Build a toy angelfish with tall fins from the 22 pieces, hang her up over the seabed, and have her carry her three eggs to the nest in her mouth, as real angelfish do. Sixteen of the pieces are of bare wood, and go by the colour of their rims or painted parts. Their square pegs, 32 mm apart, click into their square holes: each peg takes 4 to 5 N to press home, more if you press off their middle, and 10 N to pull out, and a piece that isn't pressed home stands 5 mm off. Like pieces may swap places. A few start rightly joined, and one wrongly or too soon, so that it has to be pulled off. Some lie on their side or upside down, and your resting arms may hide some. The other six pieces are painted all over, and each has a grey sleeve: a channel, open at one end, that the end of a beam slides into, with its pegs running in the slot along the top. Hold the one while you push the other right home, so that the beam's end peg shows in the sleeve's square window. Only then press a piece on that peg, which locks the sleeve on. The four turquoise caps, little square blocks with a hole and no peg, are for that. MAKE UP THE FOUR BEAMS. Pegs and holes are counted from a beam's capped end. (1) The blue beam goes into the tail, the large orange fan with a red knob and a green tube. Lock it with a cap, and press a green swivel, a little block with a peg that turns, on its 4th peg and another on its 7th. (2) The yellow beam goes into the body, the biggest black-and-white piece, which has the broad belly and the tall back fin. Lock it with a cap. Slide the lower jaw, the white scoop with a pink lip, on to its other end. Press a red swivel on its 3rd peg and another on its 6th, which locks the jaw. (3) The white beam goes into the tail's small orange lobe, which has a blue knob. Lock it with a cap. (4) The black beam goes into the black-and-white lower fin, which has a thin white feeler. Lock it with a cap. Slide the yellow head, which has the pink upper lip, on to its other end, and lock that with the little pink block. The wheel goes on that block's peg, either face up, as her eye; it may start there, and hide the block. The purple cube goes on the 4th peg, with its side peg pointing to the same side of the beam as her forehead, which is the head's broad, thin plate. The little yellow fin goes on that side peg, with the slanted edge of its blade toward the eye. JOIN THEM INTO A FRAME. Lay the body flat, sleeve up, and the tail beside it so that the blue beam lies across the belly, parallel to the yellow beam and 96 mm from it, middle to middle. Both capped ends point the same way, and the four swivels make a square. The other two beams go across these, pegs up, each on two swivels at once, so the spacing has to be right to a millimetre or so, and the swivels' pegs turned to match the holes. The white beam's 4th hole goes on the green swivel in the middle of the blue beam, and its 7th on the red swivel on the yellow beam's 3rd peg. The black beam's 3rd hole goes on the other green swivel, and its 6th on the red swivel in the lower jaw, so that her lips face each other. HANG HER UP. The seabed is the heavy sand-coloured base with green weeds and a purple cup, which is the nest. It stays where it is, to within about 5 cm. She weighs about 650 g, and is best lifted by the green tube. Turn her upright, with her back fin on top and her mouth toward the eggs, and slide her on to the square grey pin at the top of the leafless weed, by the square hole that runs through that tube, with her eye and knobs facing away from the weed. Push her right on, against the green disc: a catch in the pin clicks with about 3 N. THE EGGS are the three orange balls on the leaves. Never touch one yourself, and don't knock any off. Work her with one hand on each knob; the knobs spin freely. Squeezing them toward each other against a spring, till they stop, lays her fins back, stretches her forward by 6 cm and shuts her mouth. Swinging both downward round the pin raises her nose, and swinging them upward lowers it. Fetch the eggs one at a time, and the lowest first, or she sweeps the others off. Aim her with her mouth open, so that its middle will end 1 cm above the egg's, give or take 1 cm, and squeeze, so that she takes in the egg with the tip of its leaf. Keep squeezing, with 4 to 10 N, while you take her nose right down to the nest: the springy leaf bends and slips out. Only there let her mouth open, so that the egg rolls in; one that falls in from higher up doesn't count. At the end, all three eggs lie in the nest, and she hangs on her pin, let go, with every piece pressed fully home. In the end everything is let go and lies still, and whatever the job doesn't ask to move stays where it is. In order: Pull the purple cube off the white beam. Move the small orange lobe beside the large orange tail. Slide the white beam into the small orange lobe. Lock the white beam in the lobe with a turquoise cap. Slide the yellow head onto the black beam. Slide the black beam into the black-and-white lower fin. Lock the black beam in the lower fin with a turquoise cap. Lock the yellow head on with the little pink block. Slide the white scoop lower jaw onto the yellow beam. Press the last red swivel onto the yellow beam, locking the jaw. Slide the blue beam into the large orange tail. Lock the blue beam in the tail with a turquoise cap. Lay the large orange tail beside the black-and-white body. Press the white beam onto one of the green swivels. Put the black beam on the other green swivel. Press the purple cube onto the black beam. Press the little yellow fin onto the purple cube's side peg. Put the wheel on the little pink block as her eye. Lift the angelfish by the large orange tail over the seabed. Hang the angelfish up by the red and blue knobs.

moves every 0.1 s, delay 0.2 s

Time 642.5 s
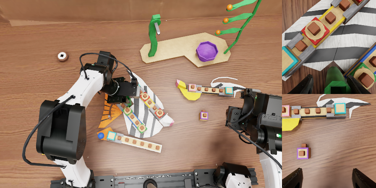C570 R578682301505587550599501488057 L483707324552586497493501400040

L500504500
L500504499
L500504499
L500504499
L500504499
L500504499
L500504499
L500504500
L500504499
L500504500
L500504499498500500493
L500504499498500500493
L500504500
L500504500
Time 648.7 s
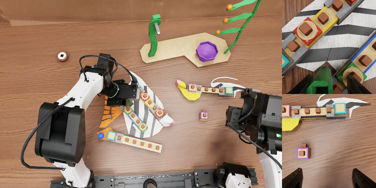C570 R578682301505587550599501488057 L483708321552586496493500400035

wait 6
L500500500500500500507
L500500501500500500507
hold
hold
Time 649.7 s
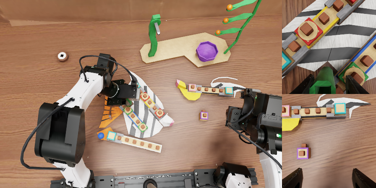C570 R578682301505587550599501488057 L483708321552586496493500400041

hold
hold
L500500501500500500489
L500500501500500500489
L500500501500500500495
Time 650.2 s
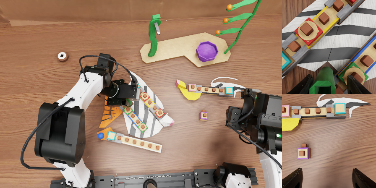C570 R578682301505587550599501488057 L483708321552586496493500400036

hold
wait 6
L500500501500500500507
L500500501500500500507
hold
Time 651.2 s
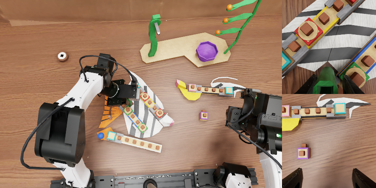C570 R578682301505587550599501488057 L483707321552586496493500400034

hold
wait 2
L500501500500500500491
L500501500500500500491
L500501499500500500495
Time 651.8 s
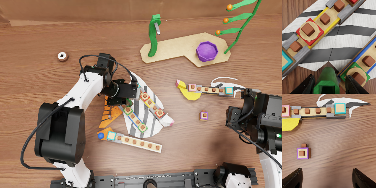C570 R578682301505587550599501488057 L483707321552586497493500400031

hold
hold
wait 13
L500501499500500500522
L500500499500500500522
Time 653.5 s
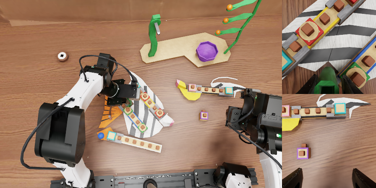C570 R578682301505587550599501488057 L483707321552586496493500400029

L500499501500500500511
L500498502
L500498502
L501498503
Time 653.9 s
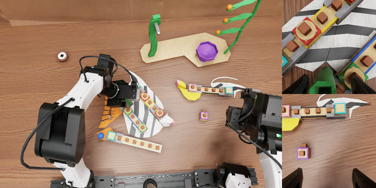C570 R578682301505587550599501488057 L483708320552586496493499400050

L501498503
L501498503
L501498503
L501498503
L501498503
L501498503
L500498503
L500498503
L500498503
L500498503
L500498503
L500498503
L500498503
L500499502
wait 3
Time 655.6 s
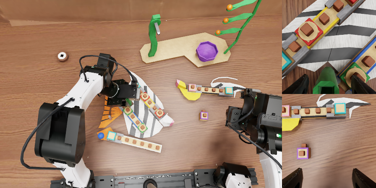C570 R578682301505587550599501488057 L483707321552586496493500400050

R492496501499496500500 L500485503501500500500
R483492501499492499500 L501471505503500499500
R476488502498489499500 L502459509505500499500
R483485505500492499500 L501463508506500499500
R478487507500491498500 L500467506505494499500
R469490506499488498500 L498472501502488499500
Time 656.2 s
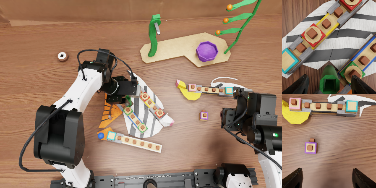C570 R572681300500588547600500499057 L484698323552585498492502400050

R467491505499488498500 L497474498500485499500
R466492504500489498500 L495476496499483499510
R464493504499488498500 L493481493498481500510
R467493503499489498500 L491487491496482501505
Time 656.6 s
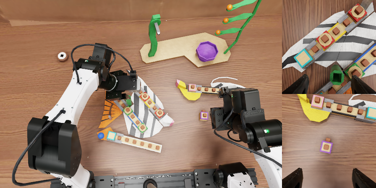C570 R558680301493589544598498519057 L484688324553584508506506400057

R466493501499489498500 L488491489496481501500
R463493499499488498500 L485492490496480502500
R466493499500489498500 L485494490496481502500
R466493496499488498500 L481494491497480502500
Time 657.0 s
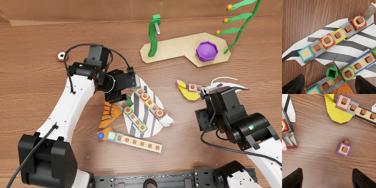C570 R547680299488591540594497534057 L483684321553584513520503402060

R464493493499487498500 L477497489497479502500
R466493493499488499500 L477499490497480502500
R466494489499488499500 L476501490498479503500
R465493486499487499500 L474504489497479503500
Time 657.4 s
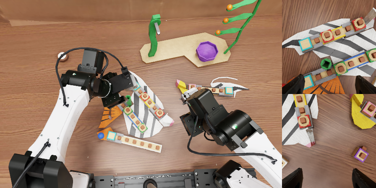C570 R535680296484592535586496550057 L479680318550584521537501407060

R467493487499488499500 L474505489497480503500
R467494485499488499500 L473505491498479502500
R466495482499486498500 L473506490498479502500
R468495483499487499500 L474506490498480502500
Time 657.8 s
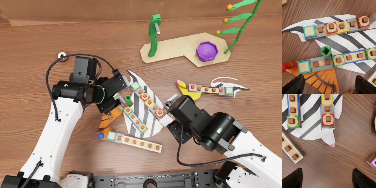C570 R523680289480594529575496566057 L473679315545584529555500416060

R468498483499487499500 L474506491498480503500
R467502482498486499500 L473507491498479503500
R468503483498487499500 L474508491498480503500
R471512485498486500500 L473508490499479502500
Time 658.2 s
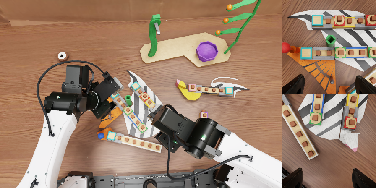C570 R515681283478595523564496577057 L468679312540584535567499426060

R472521487498484501500 L471508490499478502500
R478524488497484500500 L473508490498480503500
R491538488495482496500 L473508491498480503500
R498545490495481495500 L473509489498479503500
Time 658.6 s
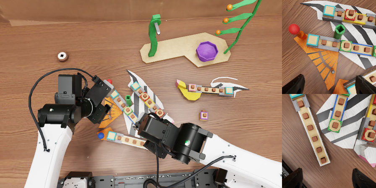C570 R506685279474594520553497585057 L462678309533584543580499440060

R502544491495481495500 L473510489498480502500
R504545492495481495500 L471509488498478502500
R504546494495480496500 L468510486497475502500
R506537495495484496500 L474510488497480503500
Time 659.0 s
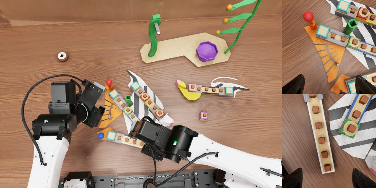C570 R504697277473595513537498593057 L456678306526584548589499455060

R507528494496489496500 L473510487496478503500
R503521495497494498500 L469511485496476502500
R503522496497497499500 L464511482496472502500
R505525495497498498500 L464510481496472502500
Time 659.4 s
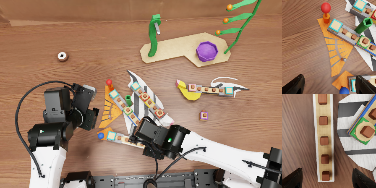C570 R504706277474596508525498597057 L450678304516584552596498473060

R506519495497499498500 L473511486496479502500
R506513496497499498500 L474512487496480502500
R505508497497499498500 L475512486496481502500
R504507497497499498500 L475511485496481503500
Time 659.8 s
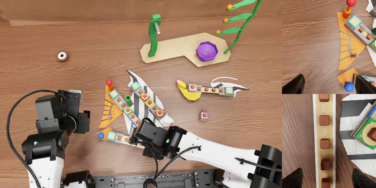C570 R504710277474596508524499597057 L442678300505584554600497496060

R504507497497499498500 L480510488497485503500
R504507497 L482511489496487503500
R504506497 L482511489496488502500
R504506497 L482511489496488502500
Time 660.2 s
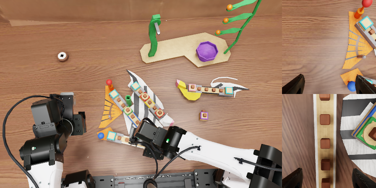C570 R504711277474596507524499597057 L438678298499584554600497507060

R504506497 L483511489496488503500
R504506497 L484511488496488503500
R504506497 L483511488496488503500
R504505498 L484510489496490503500
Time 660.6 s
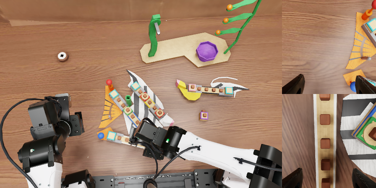C570 R504711277475596507524499597057 L435678297494584554599497516060

R504504498 L488510491496492502500
R503503498 L490510492496494502500
R503503498 L491510492497495502500
R503503499 L491510492497496503500
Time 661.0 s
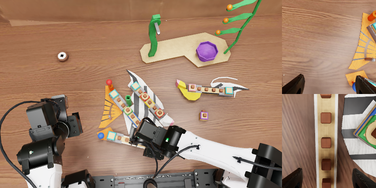C570 R505711277475597506523500597057 L434678296492584553598496520060

R503503499 L492510493496496503500
R502502499 L493510493496496503500
R502502499 L493510493496496503500
R502502499 L493510493496497502500
